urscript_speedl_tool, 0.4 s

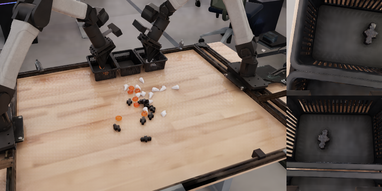R 28 566 1099, -52 83 -21, -36 1 93, 16. L -188 567 1041, 34 92 16, 46 -1 -89, 19. Camera 595, 0 57 82, 100 0 0

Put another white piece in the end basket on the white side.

speedl(in_tool([0.040, 0.006, -0.051, -0.03, 0.03, -0.03]), a=5) # right
rq_move(161) # right
speedl(in_tool([0.029, -0.001, -0.063, 0.02, 0.04, 0.00]), a=5) # left
rq_move(138) # left
